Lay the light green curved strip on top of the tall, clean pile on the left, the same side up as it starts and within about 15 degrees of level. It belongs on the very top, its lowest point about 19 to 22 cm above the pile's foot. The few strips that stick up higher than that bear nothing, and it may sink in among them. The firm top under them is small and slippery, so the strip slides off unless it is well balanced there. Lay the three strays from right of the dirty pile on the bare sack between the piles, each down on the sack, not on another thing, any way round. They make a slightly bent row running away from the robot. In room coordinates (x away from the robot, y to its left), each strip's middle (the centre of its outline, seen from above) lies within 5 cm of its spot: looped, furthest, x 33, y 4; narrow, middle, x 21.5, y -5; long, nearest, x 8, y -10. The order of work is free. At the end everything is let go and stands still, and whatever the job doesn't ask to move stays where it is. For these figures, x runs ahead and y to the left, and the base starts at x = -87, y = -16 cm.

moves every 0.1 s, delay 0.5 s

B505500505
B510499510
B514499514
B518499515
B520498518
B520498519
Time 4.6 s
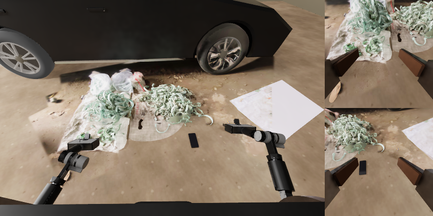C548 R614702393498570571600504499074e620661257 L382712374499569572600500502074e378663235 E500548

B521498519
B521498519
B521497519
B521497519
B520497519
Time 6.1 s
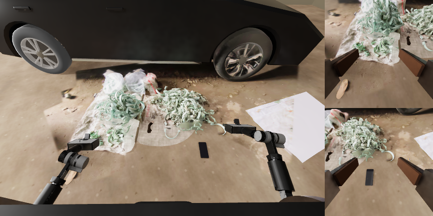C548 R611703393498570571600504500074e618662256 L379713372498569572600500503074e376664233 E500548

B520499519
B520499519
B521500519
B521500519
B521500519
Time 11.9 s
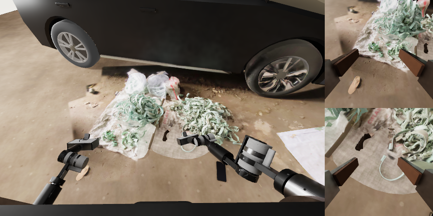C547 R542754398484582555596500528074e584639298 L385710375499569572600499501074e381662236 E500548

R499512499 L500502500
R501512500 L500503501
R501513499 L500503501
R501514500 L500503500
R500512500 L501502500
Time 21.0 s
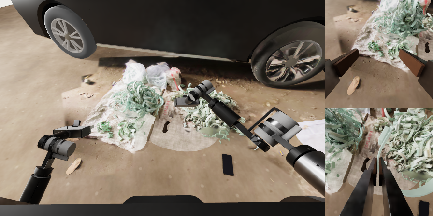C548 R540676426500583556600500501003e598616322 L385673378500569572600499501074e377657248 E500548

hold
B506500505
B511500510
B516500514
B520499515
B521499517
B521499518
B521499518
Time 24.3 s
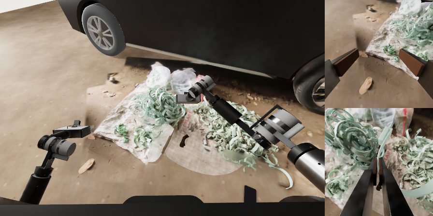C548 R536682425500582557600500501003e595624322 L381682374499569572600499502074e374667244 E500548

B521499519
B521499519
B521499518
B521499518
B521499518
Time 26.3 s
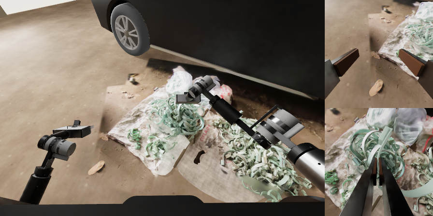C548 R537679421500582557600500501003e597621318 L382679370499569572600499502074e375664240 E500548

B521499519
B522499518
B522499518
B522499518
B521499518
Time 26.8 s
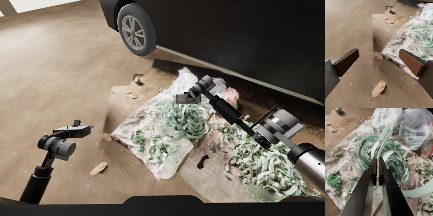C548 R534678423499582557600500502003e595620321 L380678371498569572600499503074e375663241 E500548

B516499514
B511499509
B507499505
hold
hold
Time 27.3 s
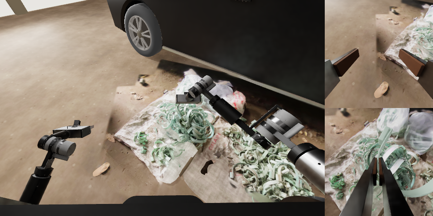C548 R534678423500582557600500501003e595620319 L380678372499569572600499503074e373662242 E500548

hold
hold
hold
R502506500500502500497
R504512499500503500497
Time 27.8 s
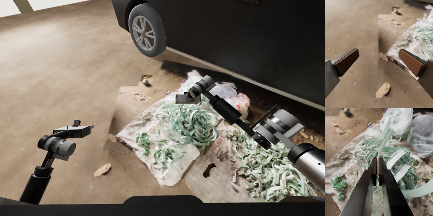C548 R538680421500582557600500500003e597622318 L383679371499569572600499502074e376664241 E500548

R504514498500503500497
R503509499e493509492
R503509499500503500497e491509492
R503513497500504501497
R504514498500503500497
R503510499
R500509499
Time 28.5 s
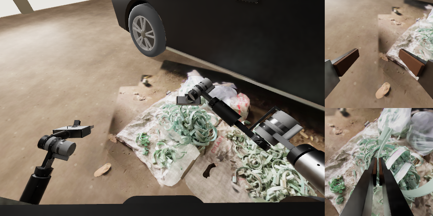C548 R540684421503582558600499496003e596623317 L383679371499569572600499502074e376664241 E500548

R500513499e491506493
R500513499e490507493
R499513498
R499514500
R500513500
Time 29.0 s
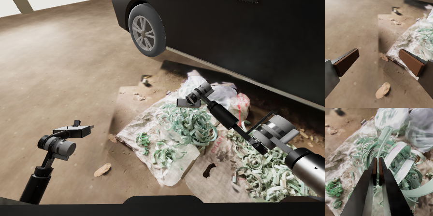C548 R541690421505582558600500492003e593626314 L383679371499569572600499502074e376664241 E500548

R500512499
R500514499
R500513499
R500511500
R499511500e490502496
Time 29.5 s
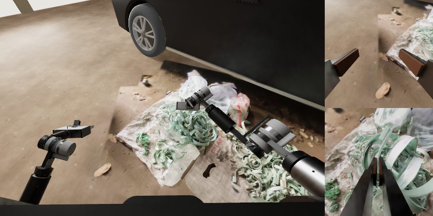C548 R541696421505582557600500492003e590628312 L383679371499569572600499502074e376664241 E500548

R499508499e491502496
R499506498
R500502500500500500522
R500501500500500500522
R500500500500500500511
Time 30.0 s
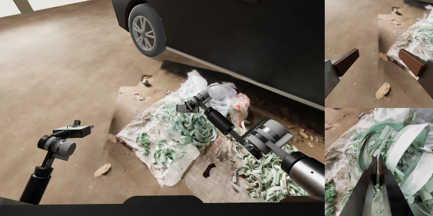C548 R541702421505581558600500492003e589628311 L383679371499569572600499502074e376664241 E500548

hold
hold
hold
R500495500
R500489500
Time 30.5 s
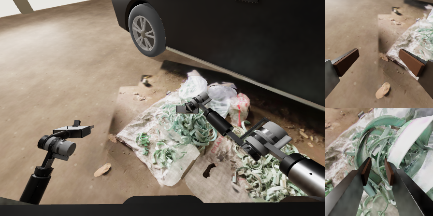C548 R541704420505582557600500492024e587629310 L383679371499569572600499502074e376664241 E500548

R500478500
R500470501
R500465501500500500540
R500463501500500500540
R500467501500500500527
R500472501500500500509e498499500
R500485501e496502498
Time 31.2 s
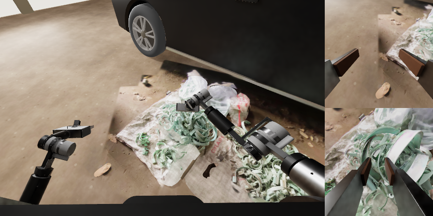C548 R541695420505582557600500492025e589628311 L383679371499569572600499502074e376664241 E500548

R499498500
hold
hold
hold
R500501498e501503498
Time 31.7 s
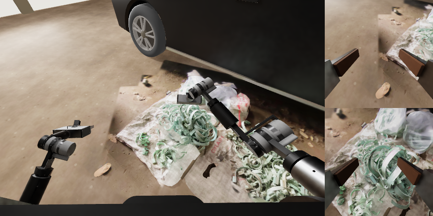C548 R541680420505582557600500491073e591627312 L383679371499569572600499502074e376664241 E500548

R499502495499500502500e501506496
R499505491498501505500e502510493
R500507487496501507500e503513489
R503508484495502509500e503516486
R508508483495503510500e504520482
R515509481495504511500e505522478
R523510480495506512500e506524475
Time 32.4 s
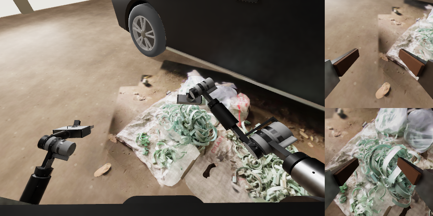C548 R541681418502583556600503491073e591629310 L383679371499569572600500502074e376664241 E500548

R533512479494508512500e507525472
R545514477494510512500e507525469
R558517475495512511500e509526465
R571521471495513510500e510525463
R583524465495515509500e511524461
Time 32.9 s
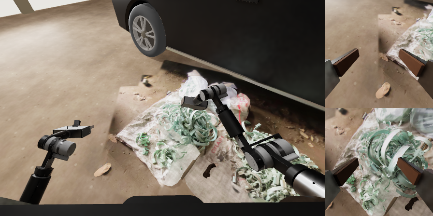C548 R547684409489587548596521484073e593639300 L383679371499569572600500502074e376664241 E500548

R593526457495517507500e513522459
R601529448495518504500e513520458
R607530438494518502500e514518457
R609528427494518501500e515516457
R608524418494519498500e514513456
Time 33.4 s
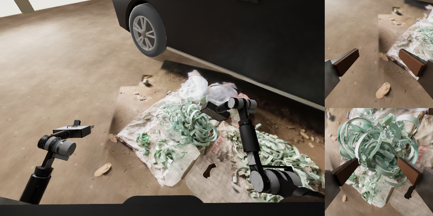C548 R580693395482589543584536460073e598652282 L383679371499569572600500502074e376664241 E500548

R604521410493519496500e514511457
R598515406493518495500e515508459
R590508403493516494500e515506460
R580502404493515494500e514504463
R569497409493514493500e512502466
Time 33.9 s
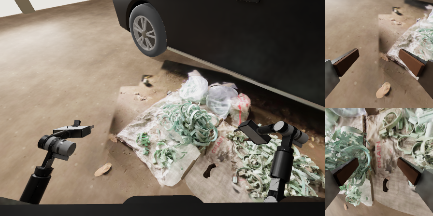C548 R637707360493592538564533431073e605660260 L383679371499569572600500502074e376664241 E500548

R557492417493512493500e511501470
R546490428494509494500e510500474
R535490442495507495500e508500480
R524492458496506497500e506500485
R513495476498503498500e504500491
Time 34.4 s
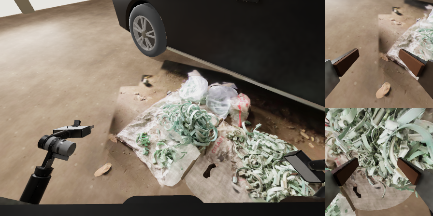C548 R683710311513596525544517412073e613664240 L383679371499569572600500502074e376664241 E500548

R505498491e500500496
R501500498
hold
hold
hold
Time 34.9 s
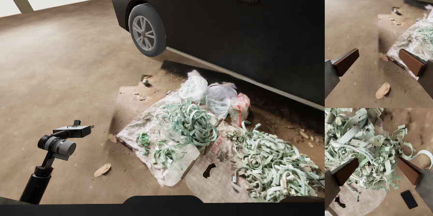C548 R700705284523596515533507406073e616664230 L383679371499569572600500502074e376664241 E500548

R503508492499501501500e500500496
R509528470498504503500e499499484
R516550439497508505500e499497469
R519564409497511506500e498495457
R518567387496514505500e498491450
R513559376496517504500e499489450
R508546379496517502500e499487455
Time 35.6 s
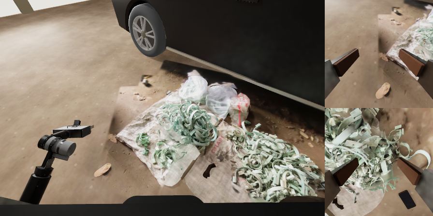C548 R702711278522597513531506405073e617663225 L383679371499569572600500502074e376664241 E500548

R504531398497515501500e499488464
R501516435498510500500e500492478
R500505475499504500500e500497491
R499501495
hold
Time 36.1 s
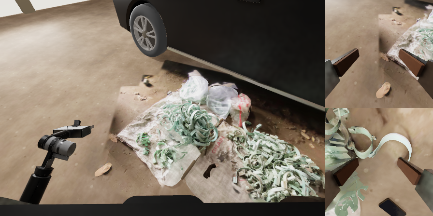C548 R712742221518598502504502400073e616659205 L383679371499569572600500502074e376664242 E500548

hold
hold
R502506502500500500460
R503512503500499500460
R501508503500499500479
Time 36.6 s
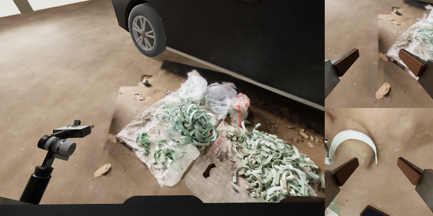C548 R712746205517599499496500400073e617656197 L383679371499569572600500502074e376664241 E500548

R501508503500500500493
R503512503
R502508503
R500508501
R500513500
R500514500
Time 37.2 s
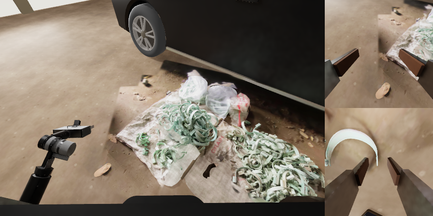C548 R713749206517598499496500400033e618657199 L383679371499569572600500502074e376664241 E500548

R500512501
R500511501
R500508500
R500505500
R500502500500499500468
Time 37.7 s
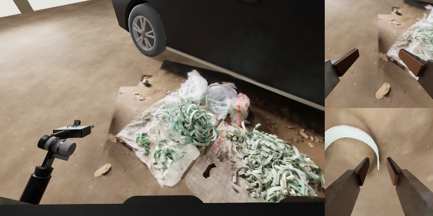C548 R713756206517598499496500400032e619657200 L383679371499569572600500502074e376664241 E500548

R500501500500499500468
R500500500500500500490
hold
hold
hold
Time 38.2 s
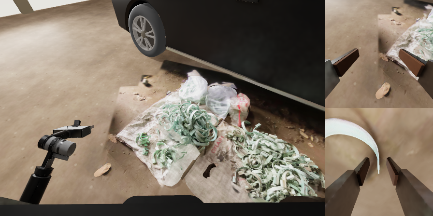C548 R713759206517598499496500400010e620658201 L383679371499569572600500502074e376664241 E500548

R498495500
R497489500
R493481503
R489474507
R483467515500495500498
R478463522500489499498
R476463526500487499498
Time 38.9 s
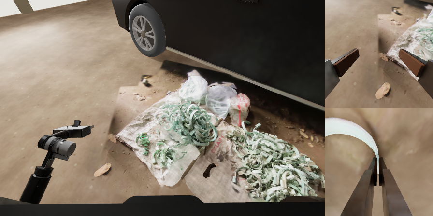C548 R713757207517599499497500400002e618657200 L383679371499569572600500502074e376664241 E500548

R476465529500488500498
R476467531500488500498
R476468531500488500498
R476468532500488500498
R476469533500487500498
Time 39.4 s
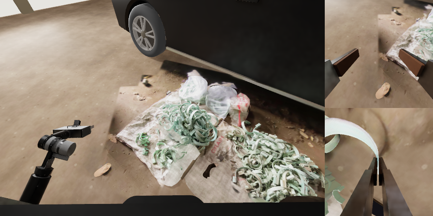C548 R703739216518598502509500400002e608656197 L383679371499569572600500502074e376664241 E500548

R476470534500487499498
R476470534500488499498
R476470535500488500498
R476471536500488500498e510500496
R482477528500488500498e513498491
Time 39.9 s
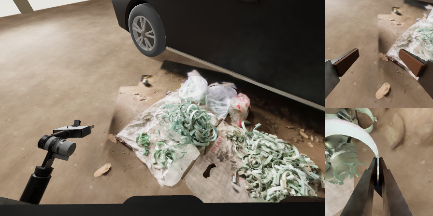C548 R690721233516599506532500405002e602655194 L383679371499569572600500502074e376664241 E500548

R487484519500487500498
R494492510500493499498
R499498502
hold
hold
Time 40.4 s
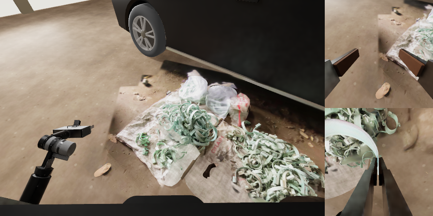C548 R677706251514599509552500415002e602655193 L383679371499569572600500502074e376664241 E500548

hold
R498503504500498500498e501501501
R490512515500495501498e500501502
R479524528500490502498e499502504
R468534539500486502498e498503506
R457540546499482502498e497504507
R446543549499479502498e498504507
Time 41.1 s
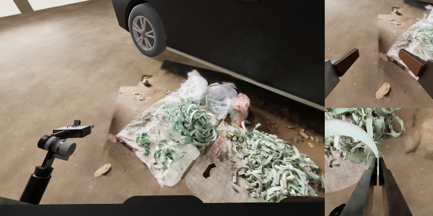C548 R675704254515598510558500419002e604654192 L383679371499569572600500502074e376664241 E500548

R437543548500477501498e497503506
R432542542500475500498e497503504
R431539535500476499498e498503504
R434534528501478499498e499503504
R442527520501480499498e499502503
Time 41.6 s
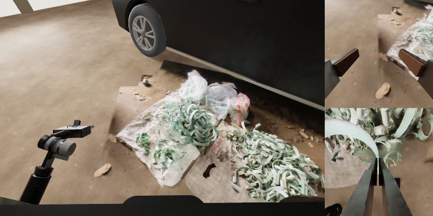C548 R656723275508599513578502438002e603656195 L383679371499569572600499502074e376664241 E500548

R456520513501485499498e500502503
R474511507501491499498e500501502
R491504502500496500498e500501501
hold
hold
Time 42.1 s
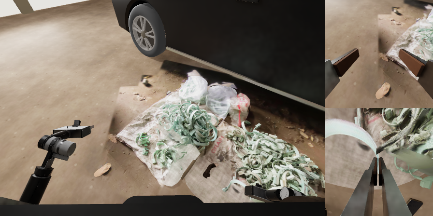C548 R621742292504599516597501475002e602657197 L383679371499569572600499502074e376664241 E500548

hold
hold
R500506500
R499512501
R499514501
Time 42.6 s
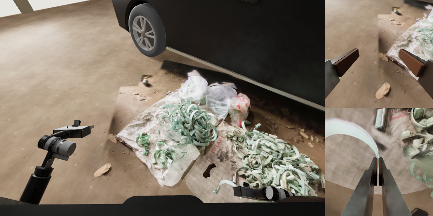C548 R615745293502598517599500483002e602658198 L383679371499569572600499502074e376664241 E500548

R500510501
R500510500
R500512500
R500514500
R500514500
R499512500
R499511500
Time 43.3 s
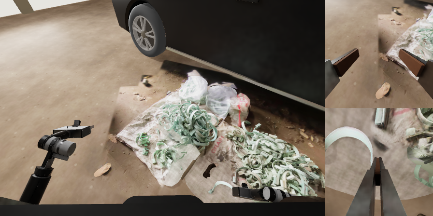C548 R615751294503598517599500483000e602658199 L383679371499569572600499502074e376664241 E500548

R500508500
R500505500
R500502500500500500525
R500501500500500500525
R500500500500500500511
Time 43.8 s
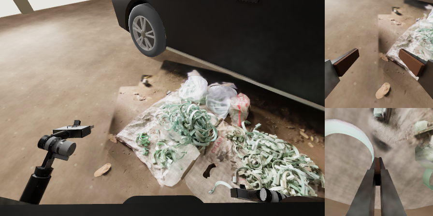C548 R615757294502598517599500483000e603659200 L383679371499569572600499502074e376664241 E500548

hold
hold
hold
R500495499
R501489499
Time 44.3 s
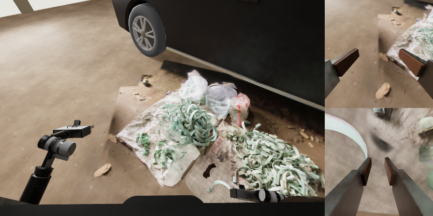C548 R615759294502598517599500483024e603659201 L383679371499569572600499502074e376664241 E500548

R505480496
R509472493
R515468487500504499540
R520466483500509499540
R522467481500512500528
R523469480499512500510
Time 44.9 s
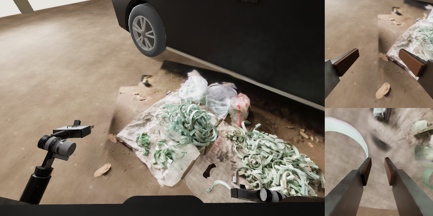C548 R615753293502598517599501483024e603658199 L383679371499569572600499502074e376664241 E500548

R524470479499511499500
R525471479500511499500
R526472478500512500500
R527472477500512500500
R527473477499511499500
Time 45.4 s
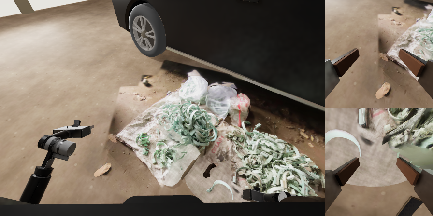C548 R626736284506599516595500468073e603654190 L383679371499569572600500502074e376664241 E500548

R527474477499511499500
R523479481500512499500
R518484485500512499500e506496493
R509492492500507500500e507498495
R503498498
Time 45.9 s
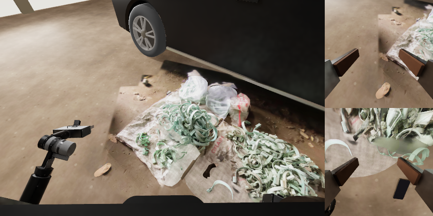C548 R640720272510599513586498449073e604650183 L383679371499569572600500502074e376664241 E500548

hold
hold
hold
R510503499500502499500e503502503
R536511497499508497500e507507511
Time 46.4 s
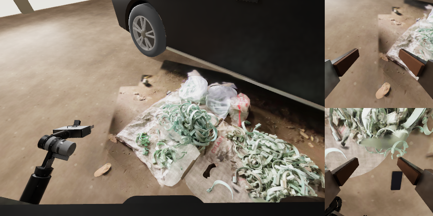C548 R647713266512599511577498437073e607649181 L383679371499569572600500502074e376664241 E500548

R567519493498516495500e513514523
R590524487498523493500e518518533
R601527478498528493500e522519540
R599528470499531496500e525518545
R588530465500532498500e526516547
R571532464501531501500e526512546
R550532468503528503500e524508543
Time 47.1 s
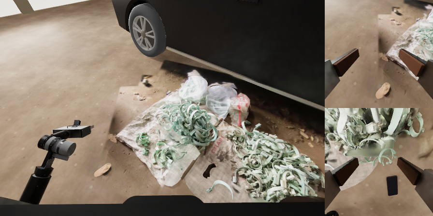C548 R673721263521598505561491421073e612653190 L383679371499569572600500502074e376664241 E500548

R532530477504523504500e519505536
R517525486504517504500e516503528
R508515493502510503500e509501516
R502506498501504501500e504500506
hold
